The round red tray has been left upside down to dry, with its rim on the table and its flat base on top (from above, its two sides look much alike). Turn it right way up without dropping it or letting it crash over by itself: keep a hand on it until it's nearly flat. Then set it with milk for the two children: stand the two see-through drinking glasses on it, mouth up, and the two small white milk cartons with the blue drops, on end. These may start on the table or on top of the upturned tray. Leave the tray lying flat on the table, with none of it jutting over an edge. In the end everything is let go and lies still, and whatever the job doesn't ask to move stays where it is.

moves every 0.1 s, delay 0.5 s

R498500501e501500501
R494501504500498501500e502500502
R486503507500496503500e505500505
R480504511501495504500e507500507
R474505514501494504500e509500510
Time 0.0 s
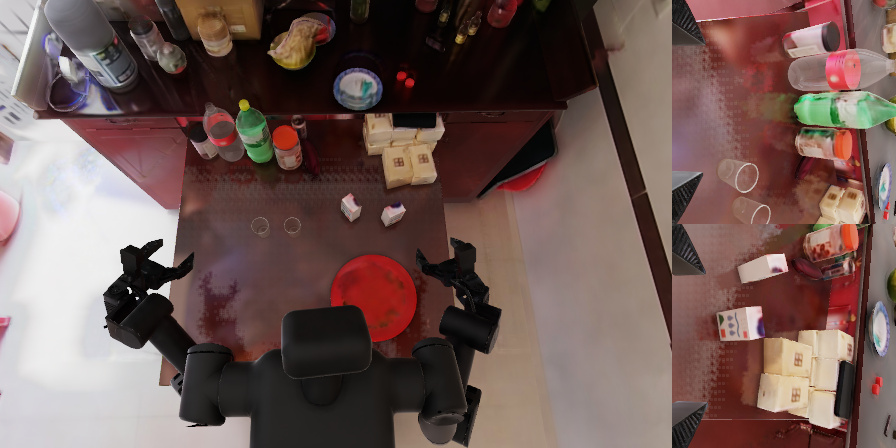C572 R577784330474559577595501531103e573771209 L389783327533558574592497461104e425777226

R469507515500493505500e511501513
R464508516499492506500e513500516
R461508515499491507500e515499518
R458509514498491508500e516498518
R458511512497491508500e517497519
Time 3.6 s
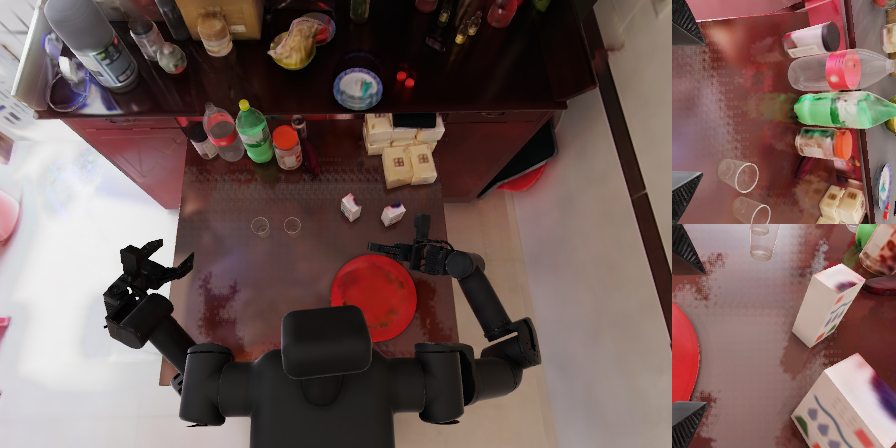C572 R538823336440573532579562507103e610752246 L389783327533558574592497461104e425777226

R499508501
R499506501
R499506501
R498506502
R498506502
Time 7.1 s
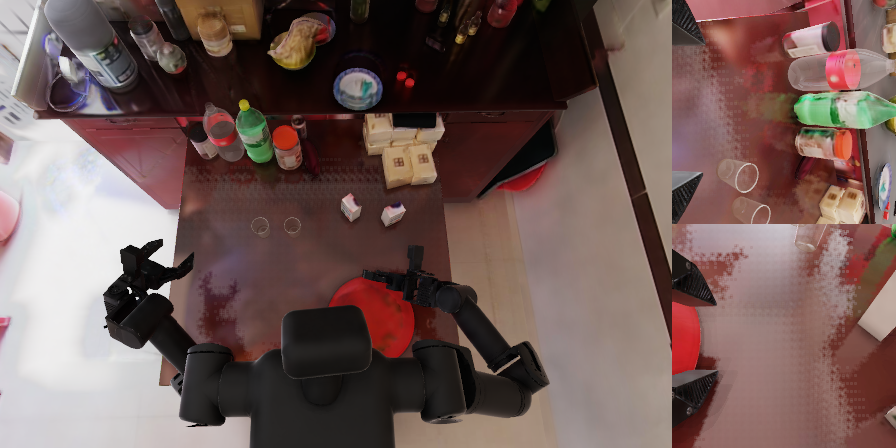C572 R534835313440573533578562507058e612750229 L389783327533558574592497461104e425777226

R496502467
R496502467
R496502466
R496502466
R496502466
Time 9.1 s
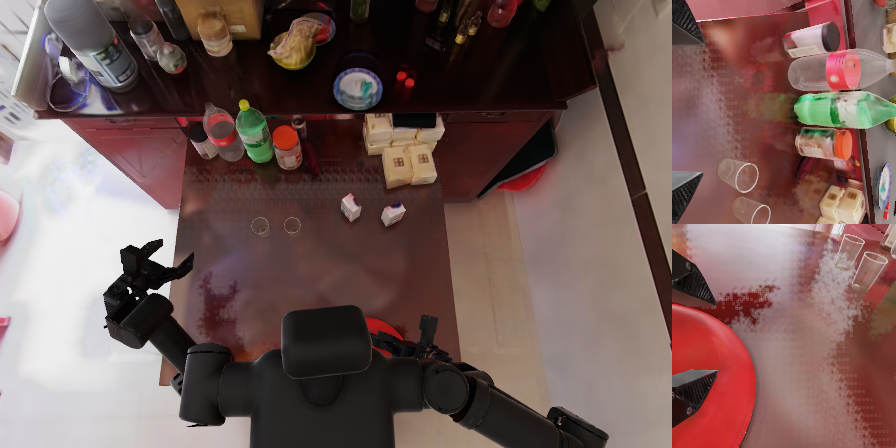C572 R532818262435565540571570502058e620714199 L389783327533558574592497461104e425777226

R513500462500506505500
R508500475499504502500
R509502476499504503500
R510500472501506506500
R513504463500507506500
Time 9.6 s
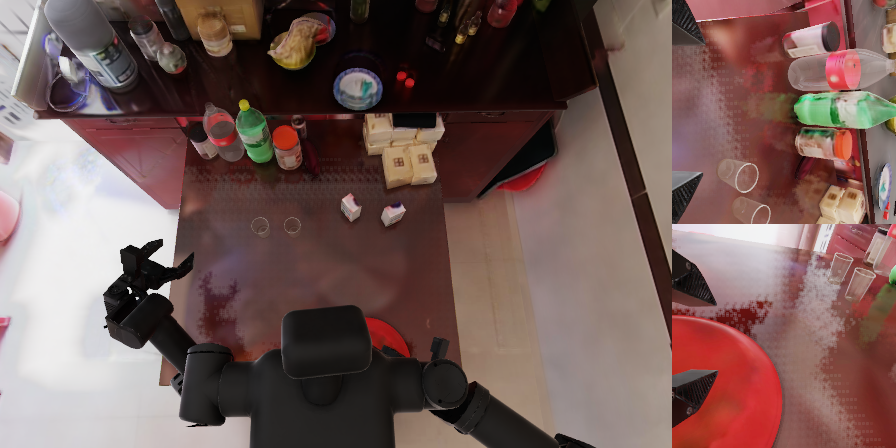C572 R536815250433558546565576499058e615706189 L389783327533558574592497461104e425777226

R508502477500504503500
R508504479501505503500
R510504474502507506500
R512509464500508507500
R508506480501504504500
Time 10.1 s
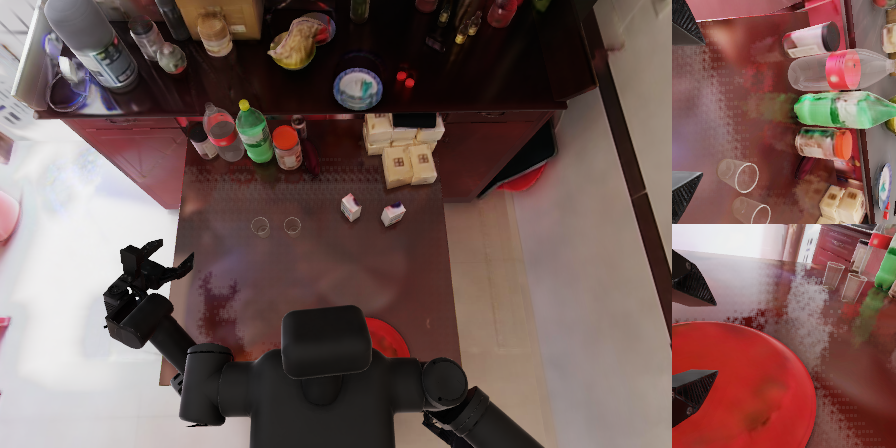C572 R541815235432552552558581494058e608703181 L389783327533558574592497461104e425777226

R508510481501505504500
R510511477503508507500
R510515469501509508500
R509520474502510509500
R508523479502510510500
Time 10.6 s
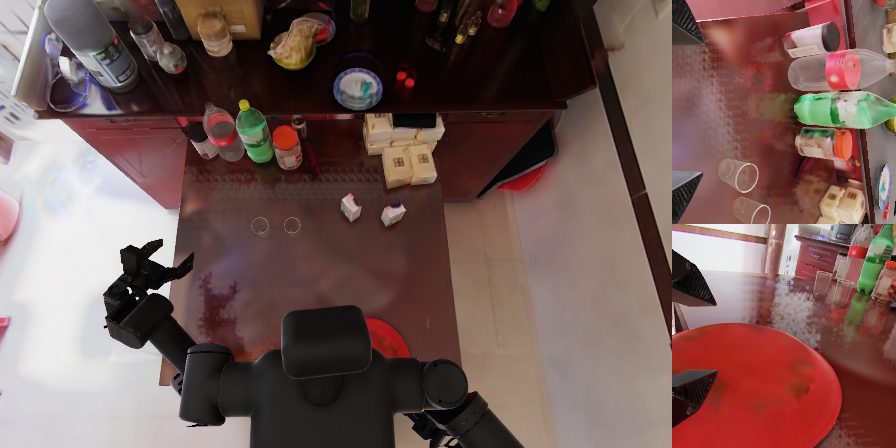C572 R545817221433544559549587490058e600706174 L389783327533558574592497461104e425777226

R504521486501508508500
R503519493502508507500
R501518495502508507500
R500517497501507507500
R500513499501505505500
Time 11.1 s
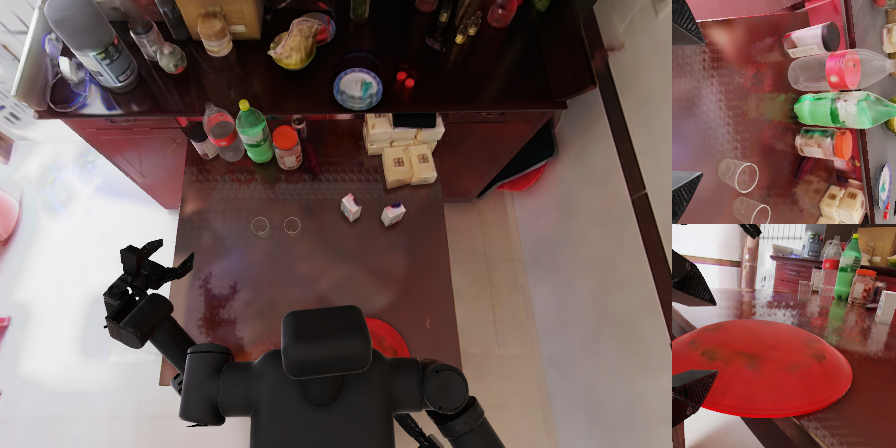C572 R549823208437532570534593488058e591717170 L389783327533558574592497461104e425777226

R500511501501505505500
R499508501501505505500
R498508502501504504500
R498507501501504504500
R499506501501504504500
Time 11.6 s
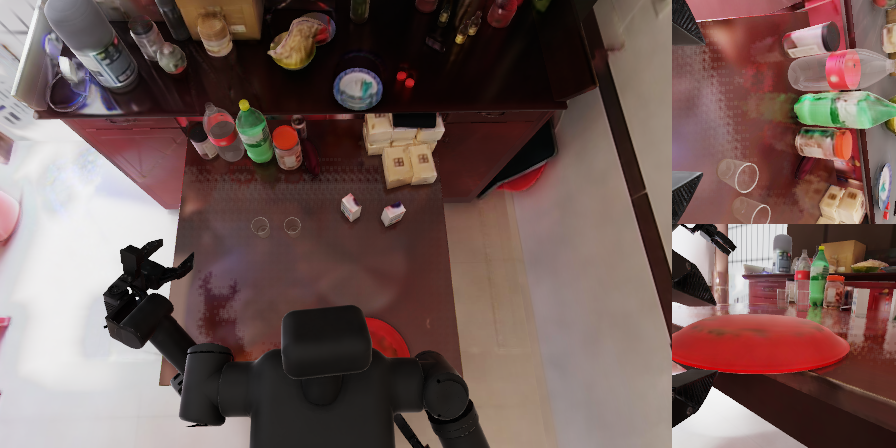C572 R551831204443523579520597487058e582733171 L389783327533558574592497461104e425777226

R499507501501504504500
R499506502501503503500
R498504502
hold
hold
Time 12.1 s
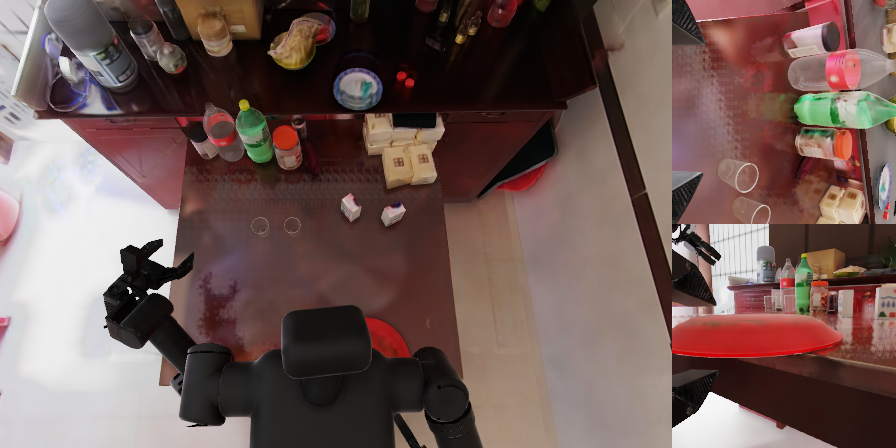C572 R551835204447517583511599487058e577742174 L389783327533558574592497461104e425777226

hold
hold
hold
hold
hold
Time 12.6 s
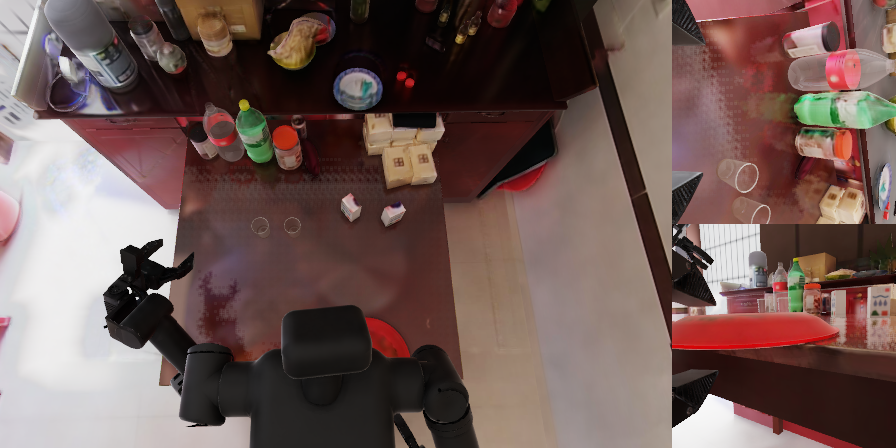C572 R551837204449515585508599488058e575746176 L389783327533558574592497461104e425777226

R493501513
R485502526
R489498520
R490497517
R486500522
R482498528
R482497527
R489497516501500500460e507499502
R496497505501500501460e507500503
R498500499500498500460
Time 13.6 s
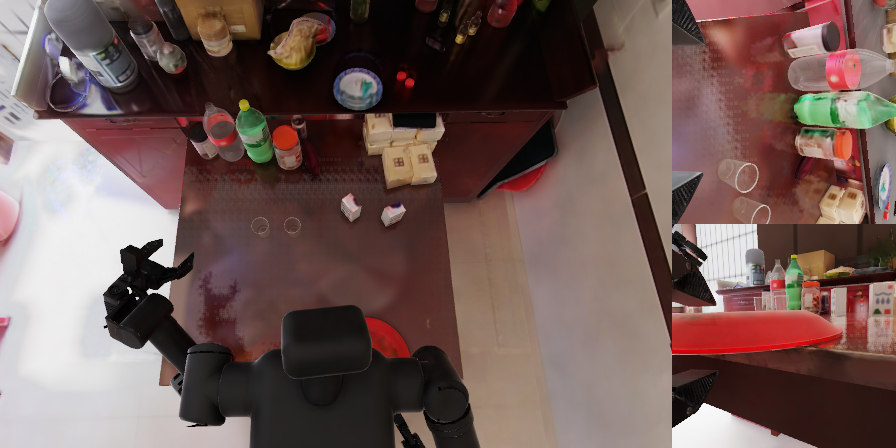C572 R545838214450515585508599487058e576744174 L389783327533558574592497461104e425777226

R500503499499499499461
R500502498499499499461
R500502498499499499461
R500494499
R500486499
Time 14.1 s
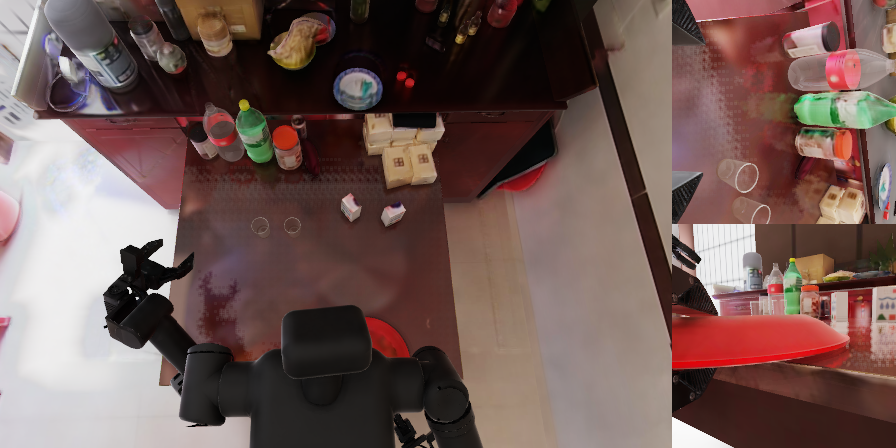C572 R540836223450513586506599489040e577743174 L389783327533558574592497461104e425777226

R499472500
R498464503499500499464
R496457506500499500466
R495452508501498501470
R492450514502496501473
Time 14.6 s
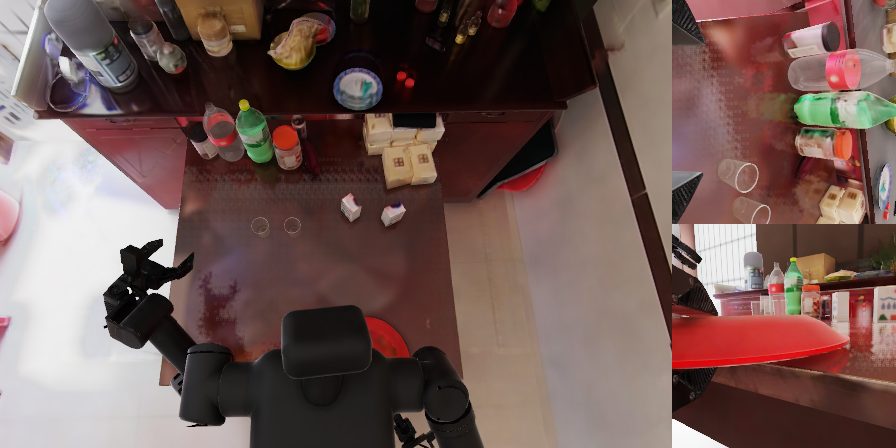C572 R540835224450513586507599489038e578741173 L389783327533558574592497461104e425777226

R489450517502494501477
R486451521503493502483
R485452524503494502487
R482451527504494503490
R481450530505494503490
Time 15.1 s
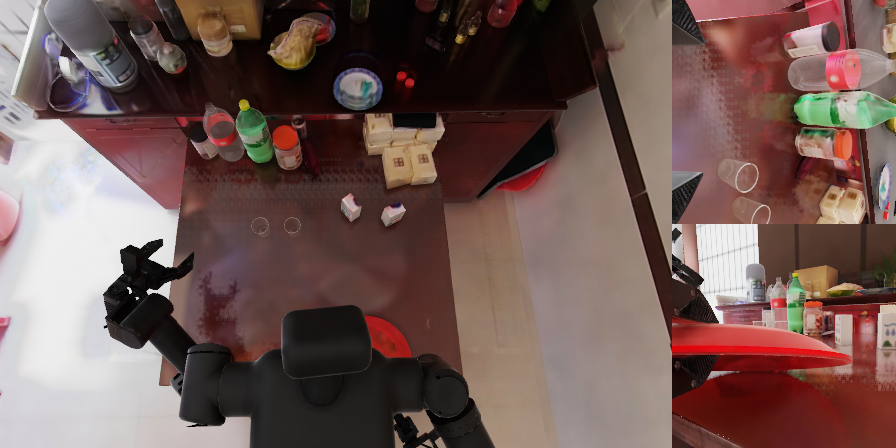C572 R537817227449512585506599489023e585726169 L389783327533558574592497461104e425777226

R488469519504496502490
R496487507502498501490
R500497500
R500496501
R499496502
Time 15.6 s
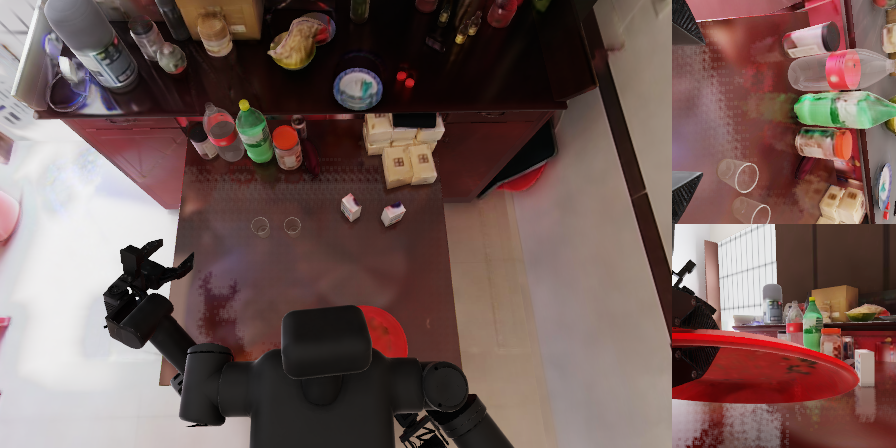C572 R529792240440507580504600494011e596710171 L389783327533558574592497461104e425777226

R499497502
R499497502
R499497502
R499497502
R499497502
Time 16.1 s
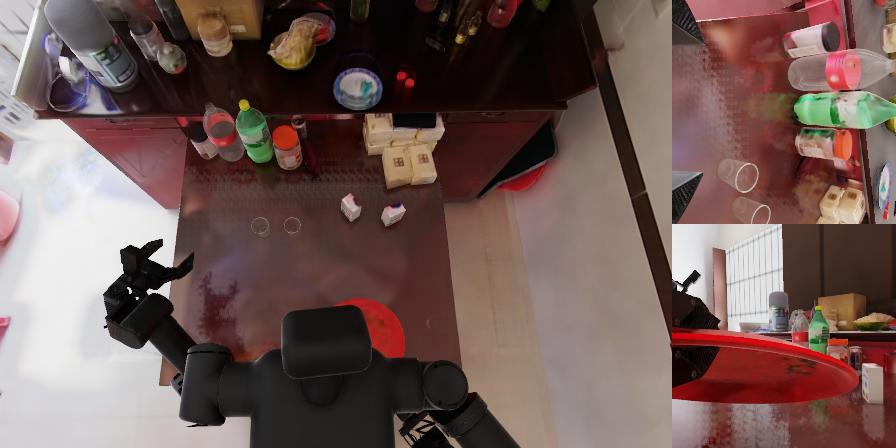C572 R528787243438505578503600496011e599707173 L389783327533558574592497461104e425777226

R499497501
R500498501
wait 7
R497500514
R495500529
R497498531
R496498531
R495500533
R496498534
R495498535
R495499537
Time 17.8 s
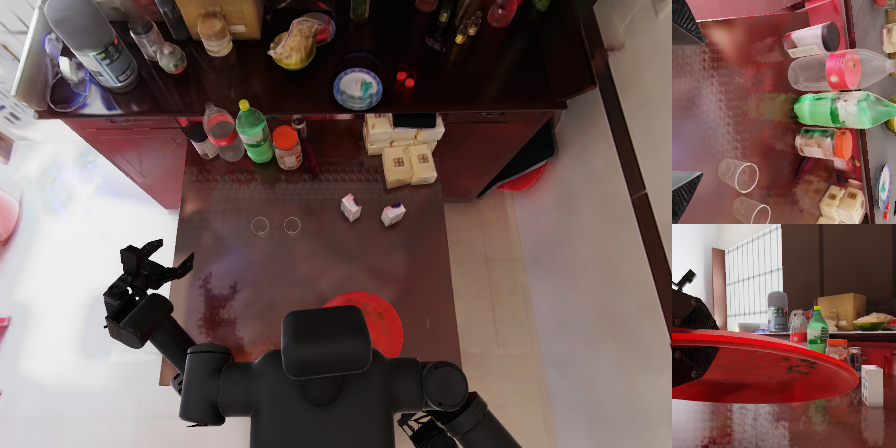C572 R527787250437505578503600496011e600710174 L389783327533558574592497461104e425777226

R495498536
R495498535
R495498537
R496497535
R498497521516499483490
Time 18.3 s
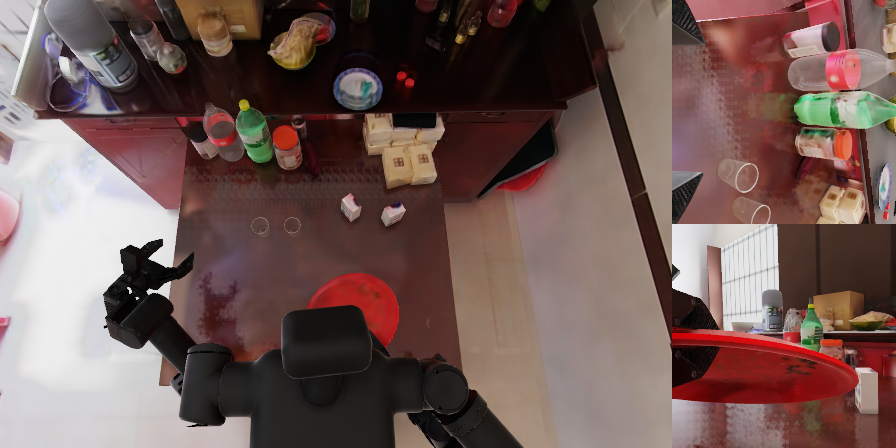C572 R525787265437505578503600495011e602717177 L389783327533558574592497461104e425777226

R499498508530498466490
R502501503533501461490
R503502502533501462490
R504502503533500462490
R505502504534500461490
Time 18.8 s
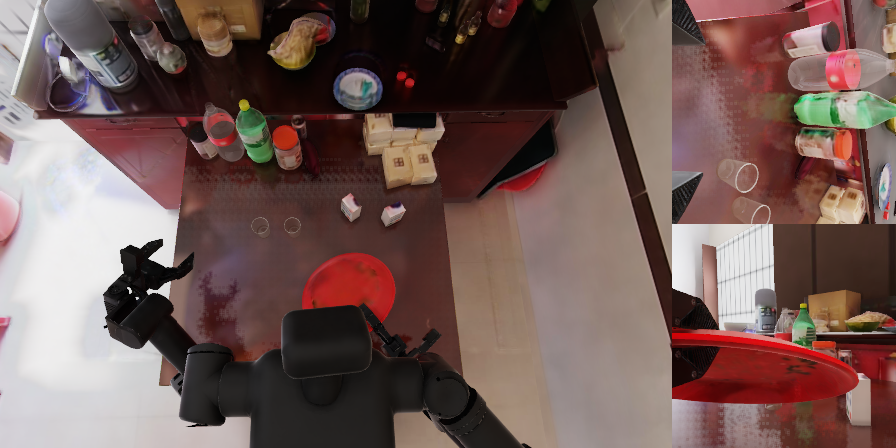C572 R522787281437504577508600501011e602727180 L389783327533558574592497461104e425777226

R506500505535501461490
R506500505535501461490
R507499506534501461490
R508498506535501462490e484511499
R508497506536501462490e489509501
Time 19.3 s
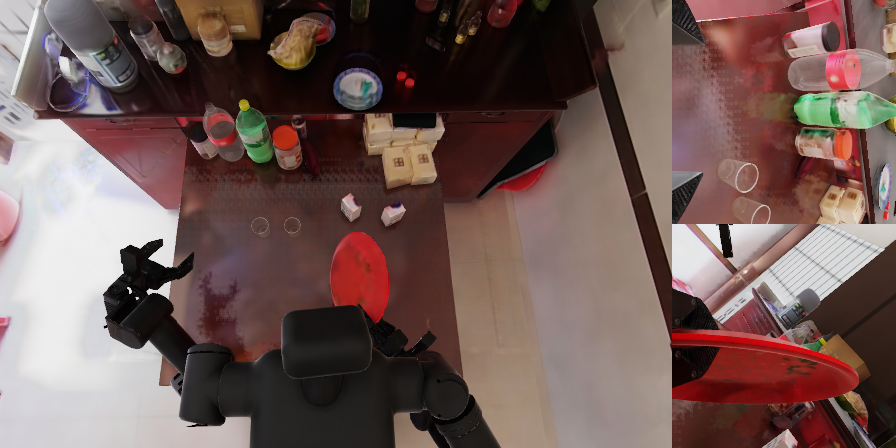C572 R521787281435504576566553553010e590732174 L389783327533558574592497461104e425777226

R506496505535500462490
R506493506535500462490
R506491507536500462490e481497493
R506490507536500463490e492489492
R502489502536498462490
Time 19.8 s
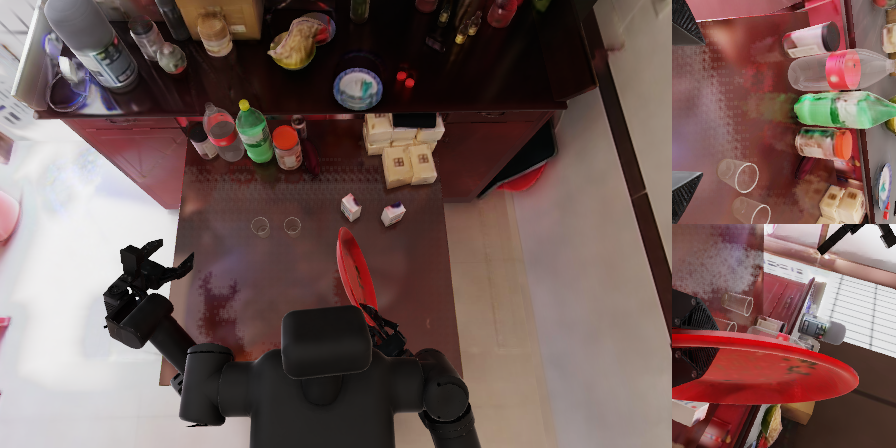C572 R521788281436505577572467562010e578738171 L389783327533558574592497461104e425777226

R498505503518499476490
R496520505501501489490e512498502
R494522504495501496490e526500506
R487523501493499498490
R485528503492500496490
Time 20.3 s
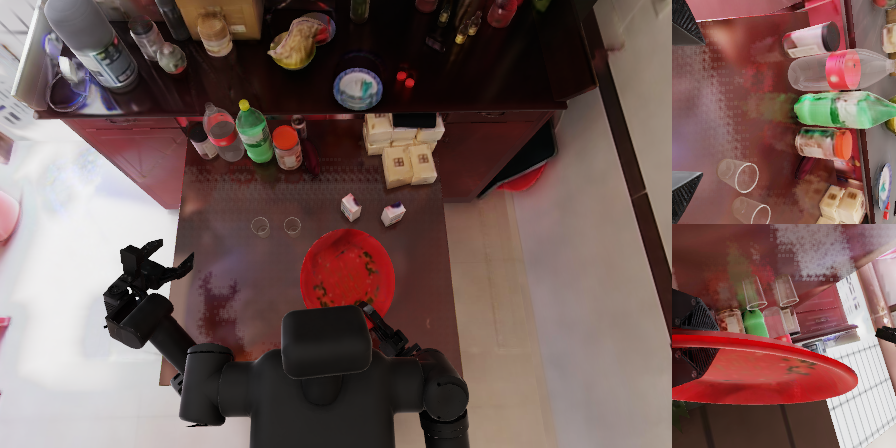C572 R522789282437506577509402516011e569738169 L389783327533558574592497461104e425777226

R487527507493500496490e514511511
R487526508493501497490e520511513
R484529505493499496490
R483527504493499496490
R487527507494500496490e509516515
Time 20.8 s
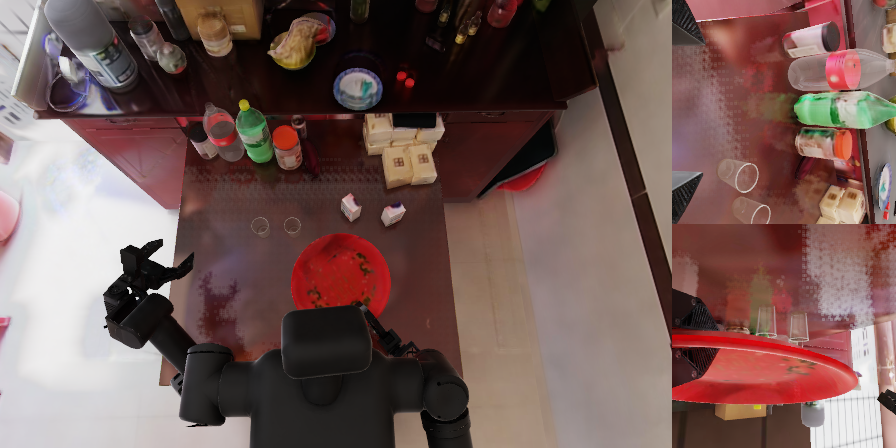C572 R520802284439521576486402516011e571738169 L389783327533558574592497461104e425777226

R488528507495501497490e513516517
R487527503495499498490
R489515502497499500490
R494511503
R494513502e508508511
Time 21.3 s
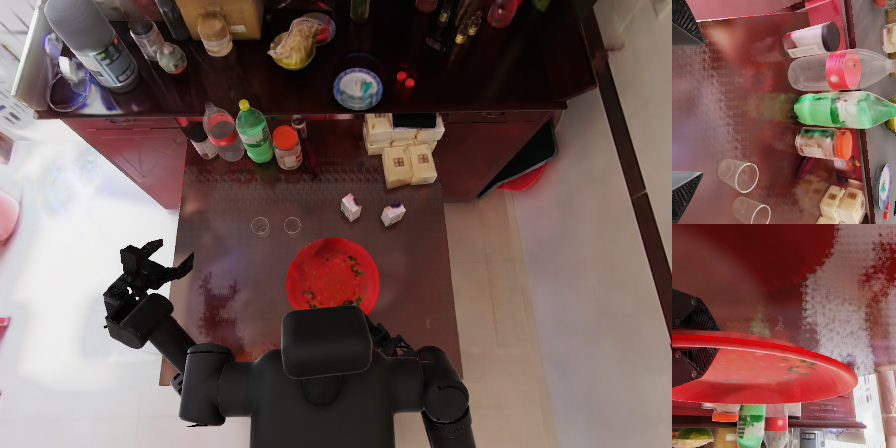C572 R516817286442538572476407529011e574744174 L389783327533558574592497461104e425777226

R495514502e510508512
R495506501
R495504501
R496504501
R496505501
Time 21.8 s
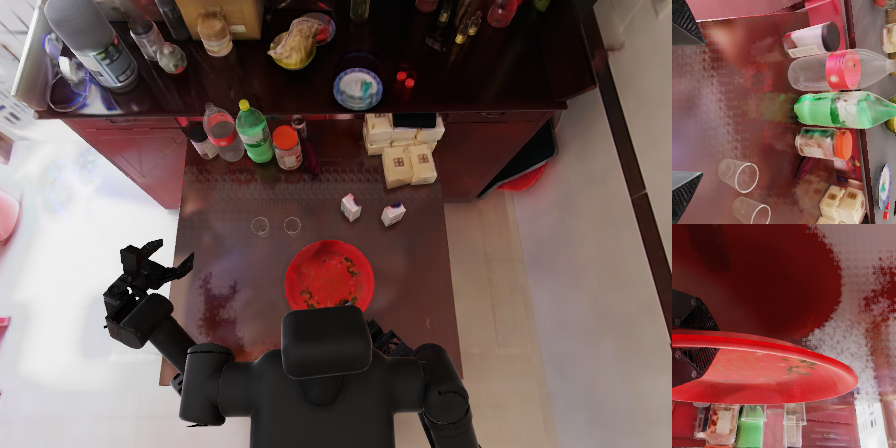C572 R513829288445546569471411536010e577750179 L389783327533558574592497461104e425777226

R496504502e506504507
R496503502e507504508
R495503501
R495503500
R497502501
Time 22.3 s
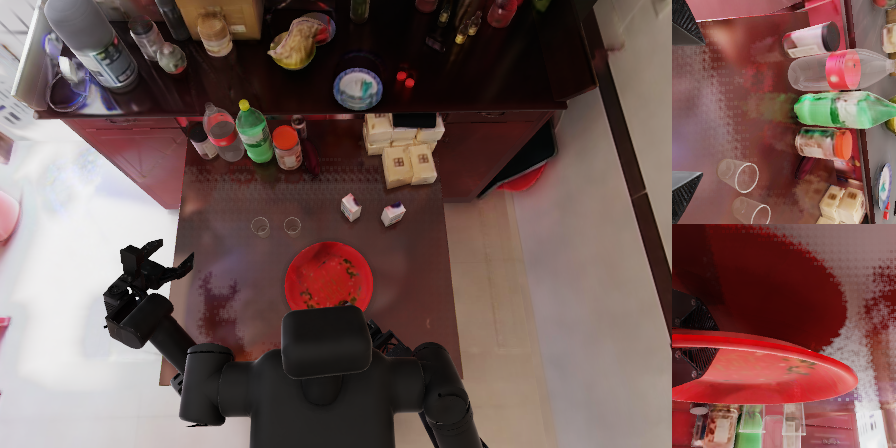C572 R513835288444547569471411536010e579753183 L389783327533558574592497461104e425777226

R497501501
R498501500
R498501499
R498501499
R498501499
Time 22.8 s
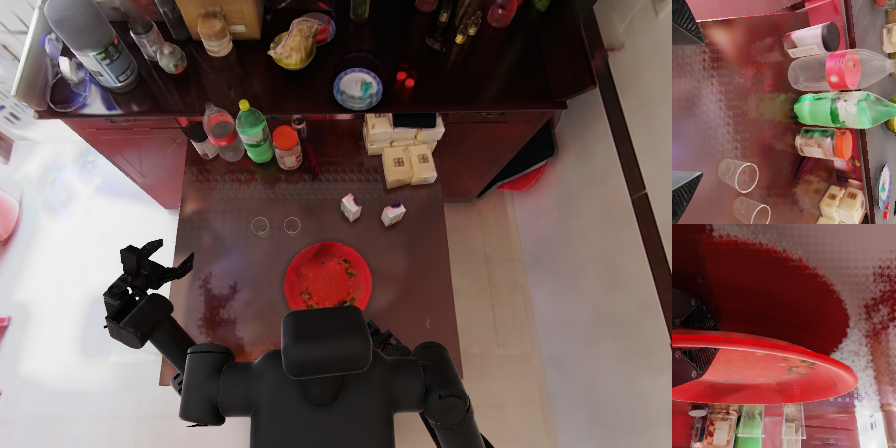C572 R512837288444546569472411536010e581754185 L389783327533558574592497461104e425777226

R498501499
R498501499
R499501499
R499501498
R499501498
R499501498
R499501498
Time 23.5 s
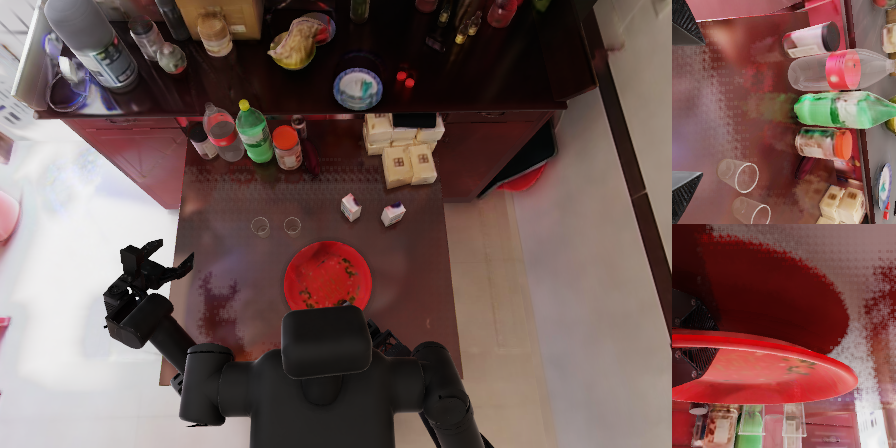C572 R512837289444545570472411535010e580754186 L389783327533558574592497461104e425777226

R499501498
R498497500500500500536
R496492502499500500536
R496490503499500500531
R497493501499500499514
R504496493499500500505
R511496486e515488496
R517496483e519483495
R517495481
R520491477
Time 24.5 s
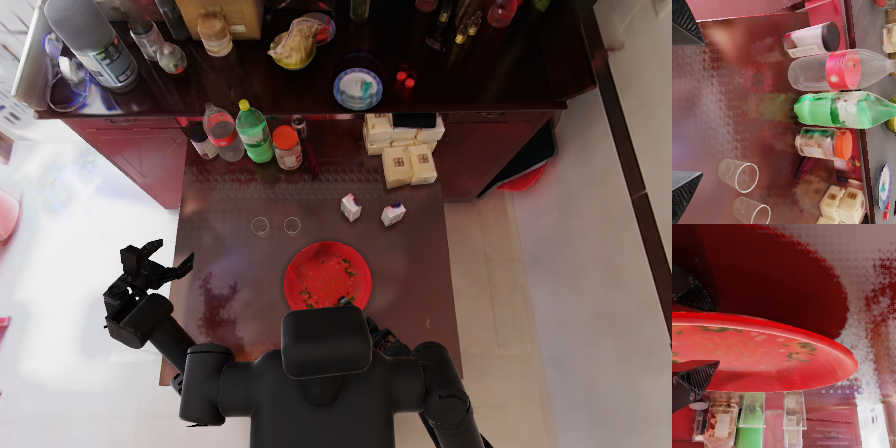C572 R510834291444545570473411536042e581754185 L389783327533558574592497461104e425777226

R524488476
R518491481
R515480484
R516465485
R505463502494499502540e525474503
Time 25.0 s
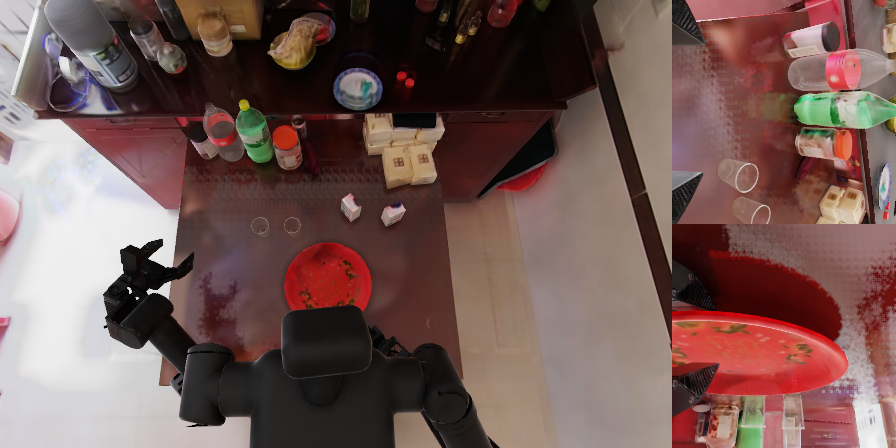C572 R515833283444545569473411536045e585748183 L389783327533558574592497461104e425777226

R491467520487499505540e524493515
R484471533489498505533
R483478535490499505515
R486483533492499504505
R485484534493499505500
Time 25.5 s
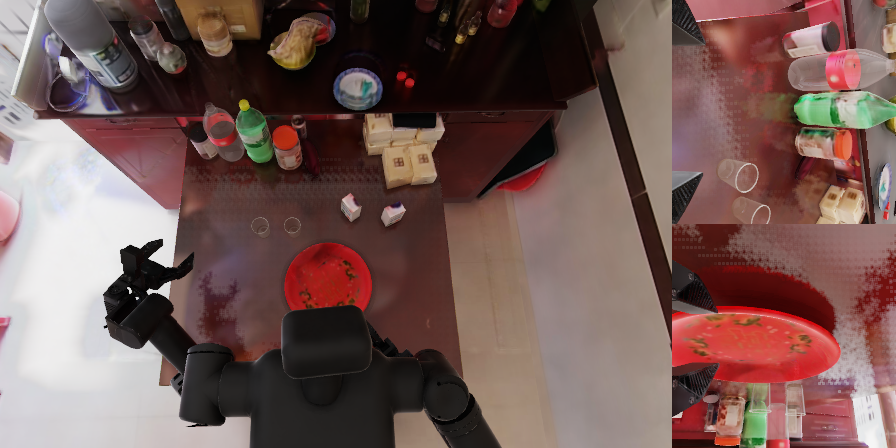C572 R523822274444547569474412539050e593735178 L389783327533558574592497461104e425777226

R483487535491499505500
R484488534492499504500
R484490535492500505500e498530535
R483492536490500505500e496531539
R485493533491499504500
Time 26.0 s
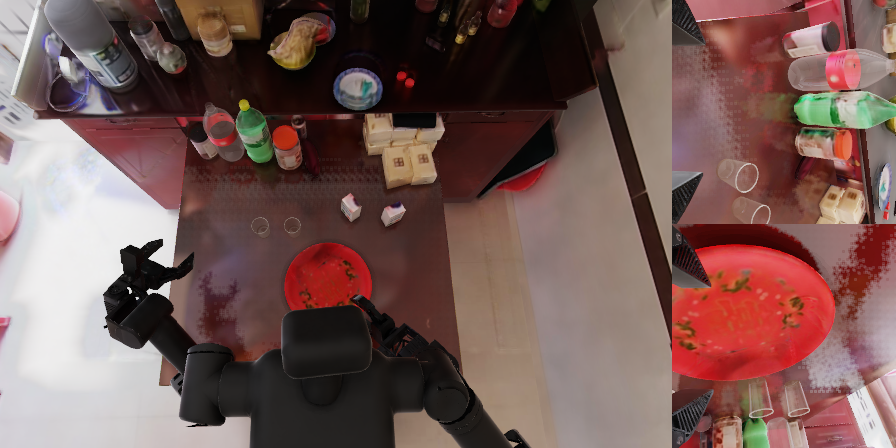C572 R517813287439556556482421559087e599741186 L389783327533558574592497461104e425777226

R484491535492500505500
R484494536490500505500
R484494535491500505500
R484494535492500505500
R483496535490500505500
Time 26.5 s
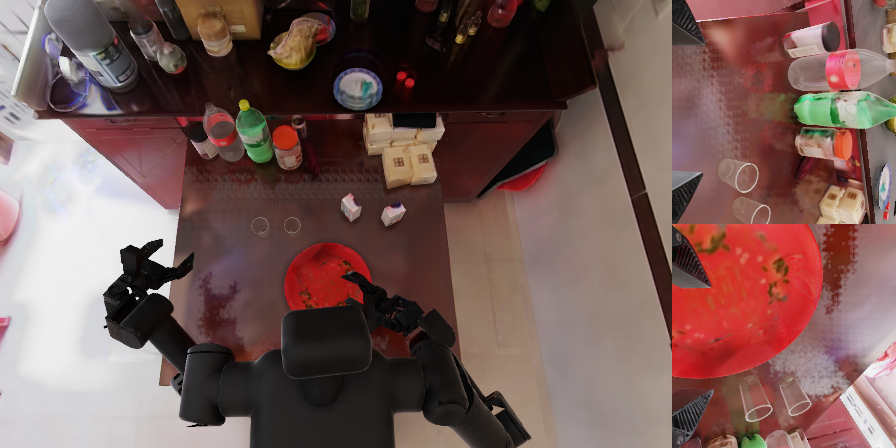C572 R510811300434560545487432573087e598754200 L389783327533558574592497461104e425777226

R485496534491500504500e486513543
R484496534491500505500e486510544
R483498534489500505500
R484498532490500504500
R483499533491500504500
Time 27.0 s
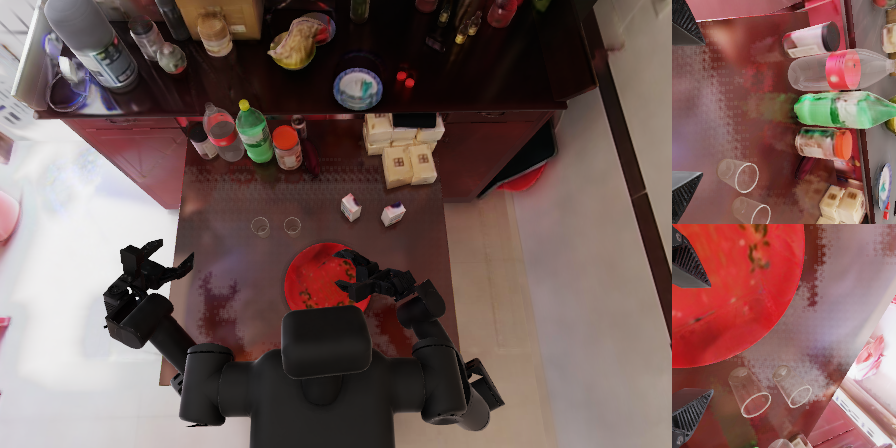C572 R501809316427561531493448585087e589768221 L389783327533558574592497461104e425777226

R482501534489500505500
R483501531490500505500
R483502531490500505500e487492543
R482505529490500504500e488488544
R486506529491500503500
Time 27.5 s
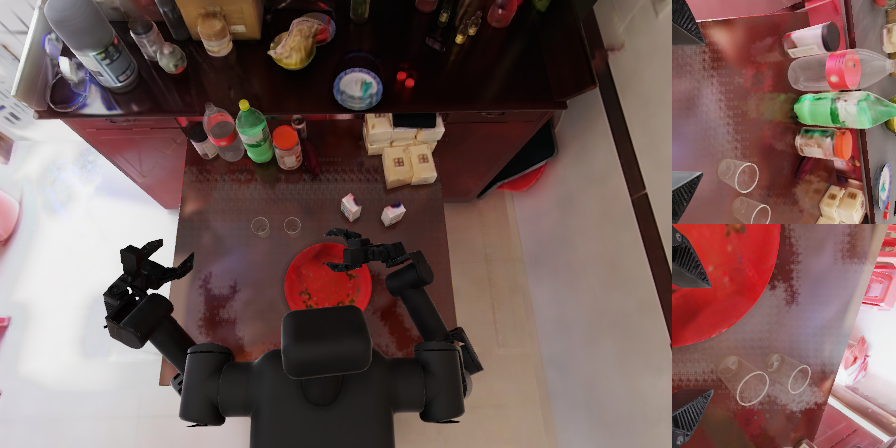C572 R494810330423560520496464593087e581773239 L389783327533558574592497461104e425777226

R490502519495500502500
R491504513496500502500
R490506510495499503500e494490521
R491507509495500502500e496489521
R496506510497500500500
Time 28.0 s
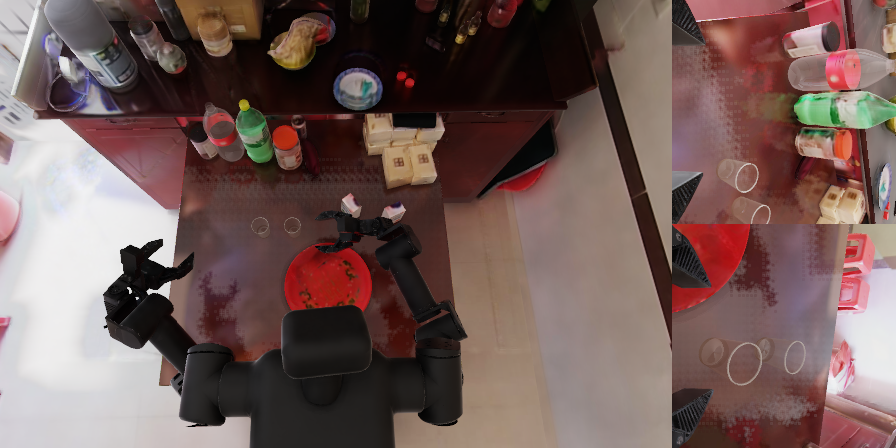C572 R485813345417555507499485599087e572770261 L389783327533558574592497461104e425777226

R497504507497500501500
R495502505
R496502504498500501500
R496502504498500501500e500492513
R496502505498500501500e501490514
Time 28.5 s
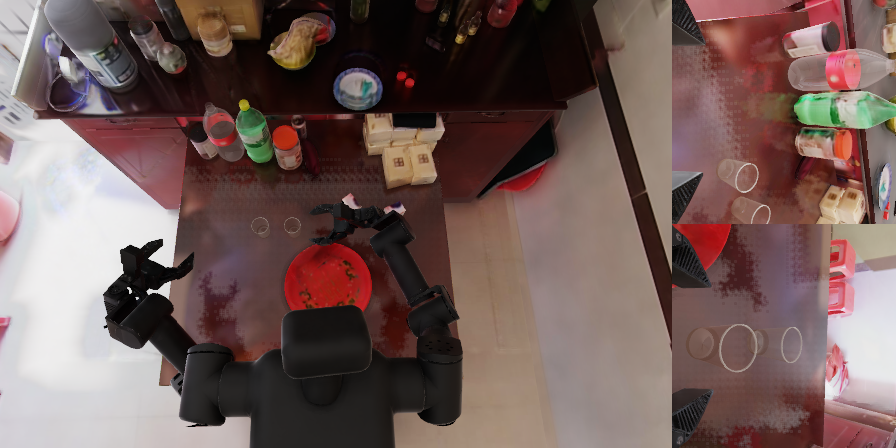C572 R480816351415552502499494600087e567766271 L389783327533558574592497461104e425777226

R500504505499499500500
R500501504
R499499502
R499498501
R499498501
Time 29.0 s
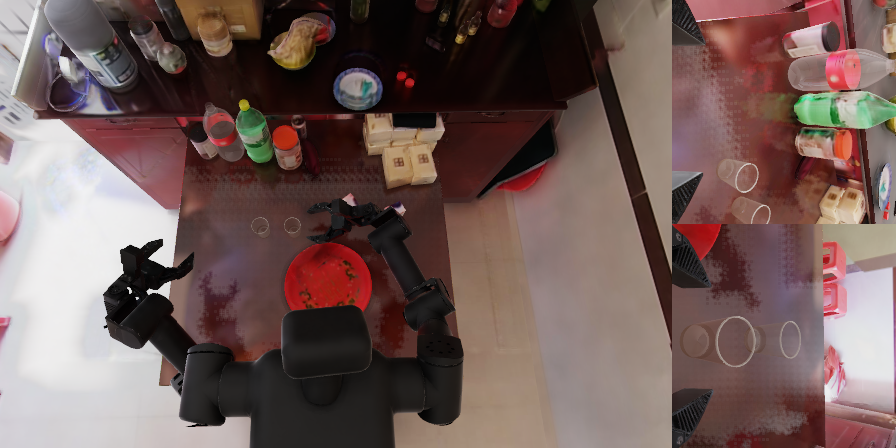C572 R477818353413550500499499600087e565764276 L389783327533558574592497461104e425777226

R499498501
R500498501
R500498500
R500498500
R500498501
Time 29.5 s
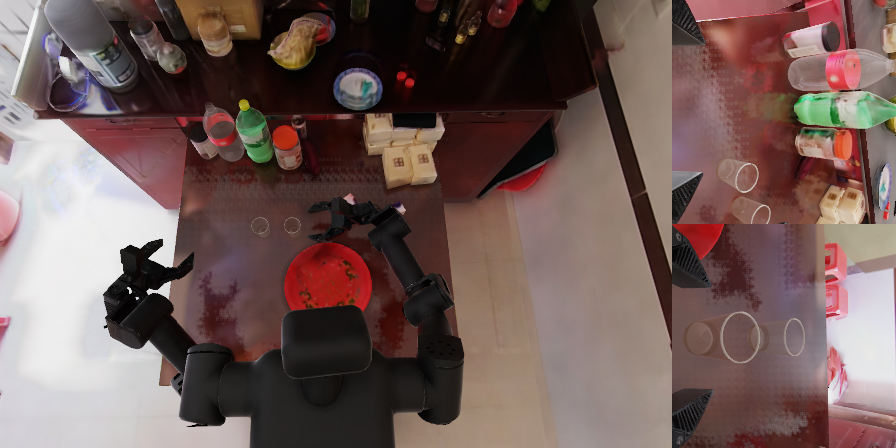C572 R478820354413550499499500600087e564762278 L389783327533558574592497461104e425777226

hold
hold
R500498500
R500498500
R500498501
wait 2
R488506500
R476513499
R472515497
R475513499
R477513500e478487515
R477513500e474484516
R489510500500499498460
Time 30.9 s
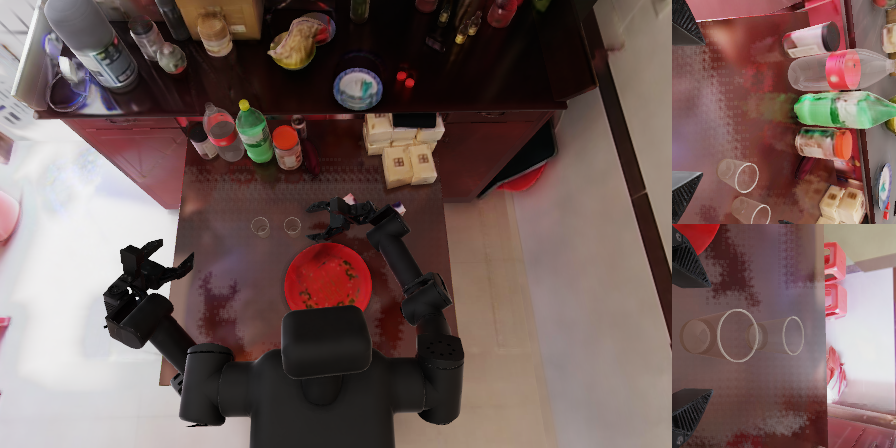C572 R474821354413550499499500600087e562762279 L389783327533558574592497461104e425777226

R496502501500500499460
R501499502500500500460
R501500500500500500470
R500500500500500500482
R500499500500500500486
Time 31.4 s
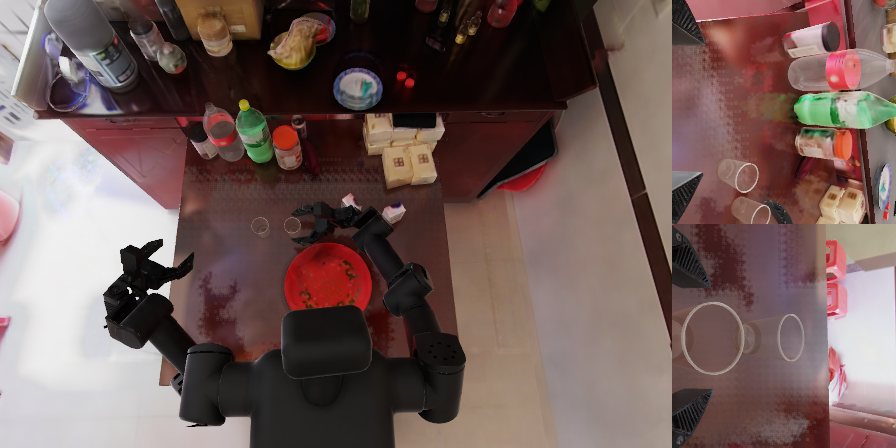C572 R463828353413549499499500600087e550758285 L389783327533558574592497461104e425777226

R500500501500500500486
R500499501500500500486
R500491500
R500483500
R503477496
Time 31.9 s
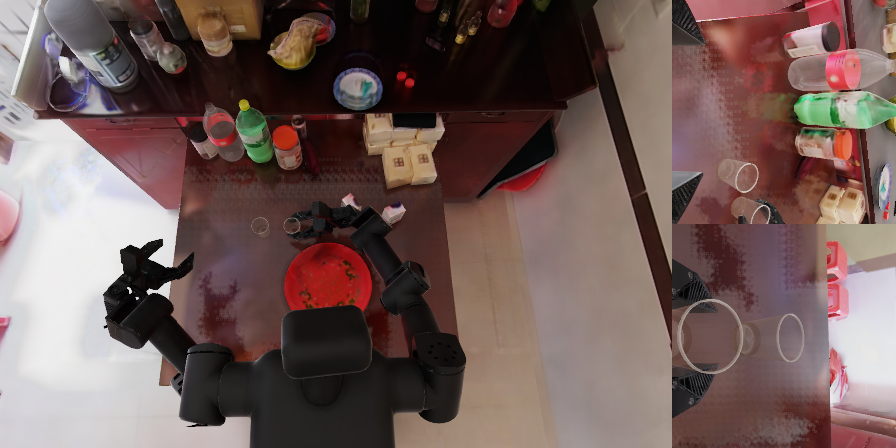C572 R462828353413550499499500600047e548756286 L389783327533558574592497461104e425777226

R505474492
R508469486e543506489
R510464481e547502489
R508480485
R502493494
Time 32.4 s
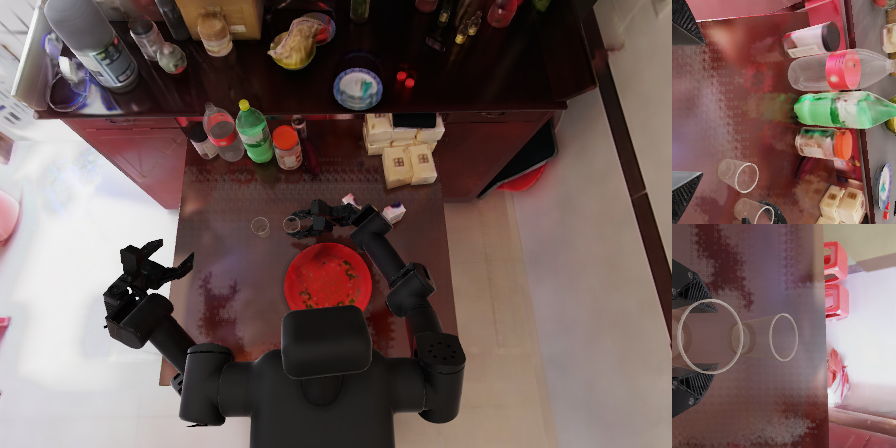C572 R462825353414550499499501600047e552758284 L389783327533558574592497461104e425777226

hold
hold
hold
R508498487500498500490
R515495473500495500490
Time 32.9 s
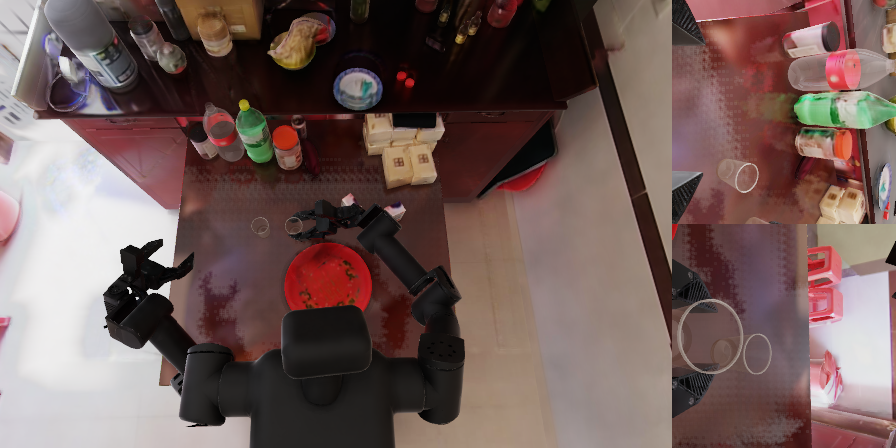C572 R465811347413550499498500600047e569761279 L389783327533558574592497461104e425777226

R516496469500495500490
R515500469500495500490
R517503467500494500490
R518505466500493500490
R511503478500496500490
R510508479500496500490
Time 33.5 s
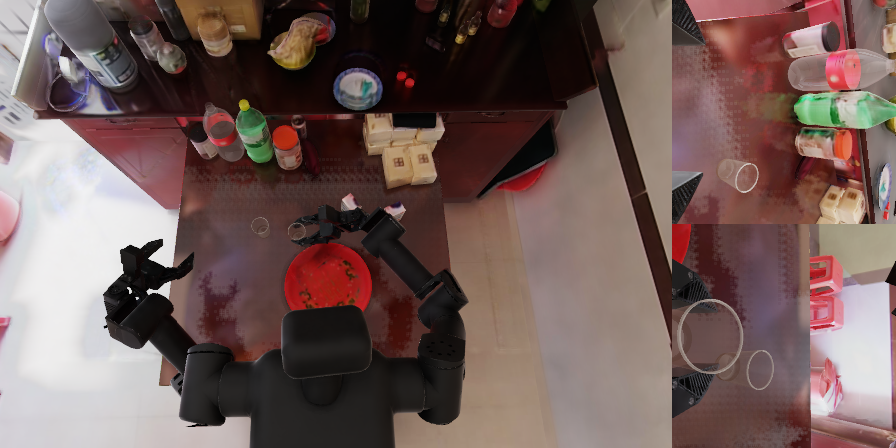C572 R469810341414550495495500600047e574761276 L389783327533558574592497461104e425777226

R512513474500495501490
R515518471500494500490
R511513480500496499490
R507514489500497500490
R504515492500497500490
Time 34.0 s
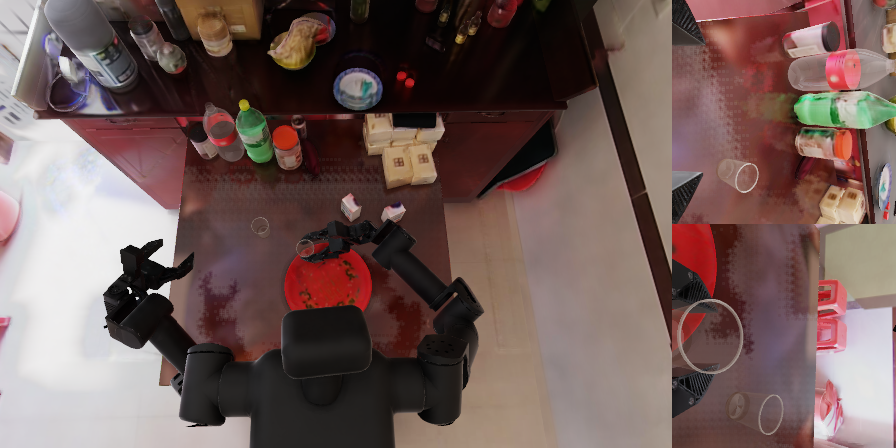C572 R476812327414550488486500599047e584762269 L389783327533558574592497461103e425777226

R503518493499497499490
R500509495
R500507497
R501507498501498501490
R501509497
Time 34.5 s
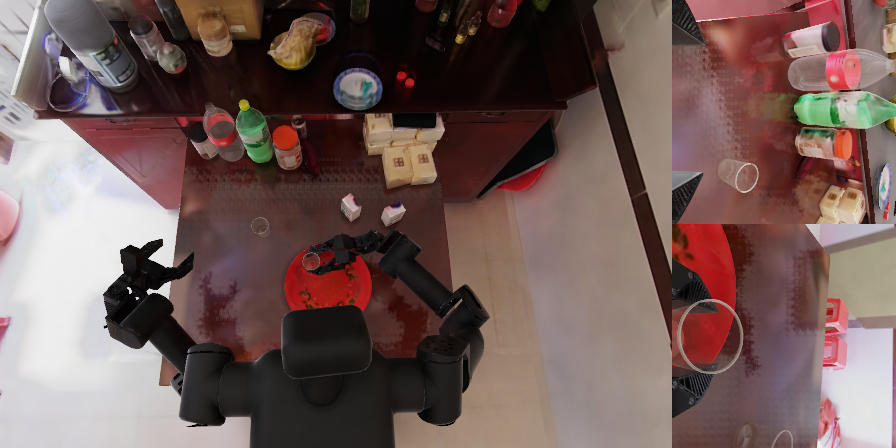C572 R481818318415550482478499598047e587762265 L389783327533558574592497461103e425777226

R500507497
R500505497500499500490
R500506497e498499504
R500506497500498500490
R501504499
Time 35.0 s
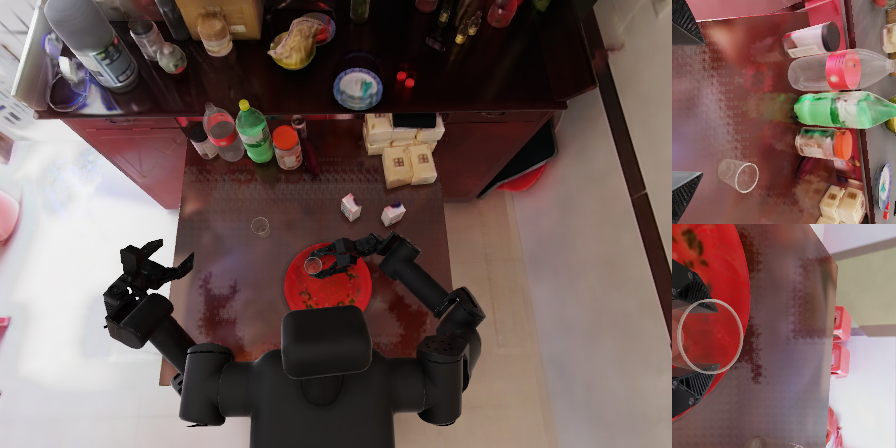C572 R482824316416550479475500597047e585763265 L389783327533558574592497461103e425777226

R500502501
hold
hold
hold
hold
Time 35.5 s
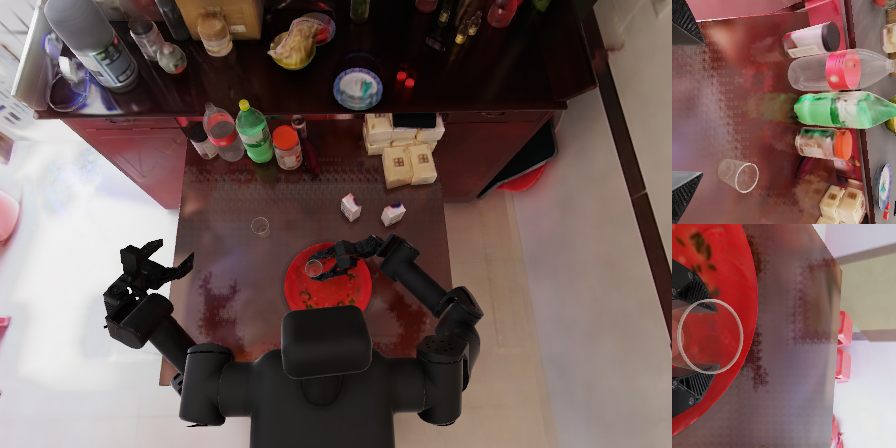C572 R482827314416550477473500596047e584763266 L389783327533558574592497461103e425777226

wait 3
R500500500500500500531
R500500500500500500531
R500500500500500500526
R500500500500500500510
hold
hold
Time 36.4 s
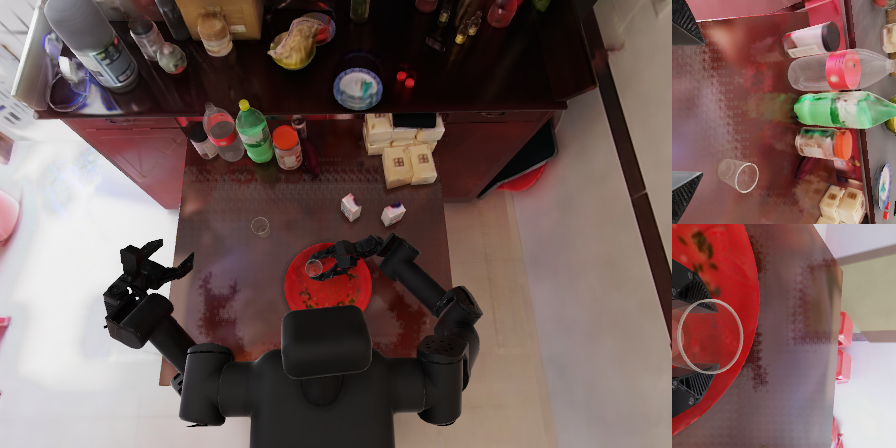C572 R482827314416550477473500596048e584763266 L389783327533558574592497461103e425777226

hold
hold
R507492502
R513484504
R517477507
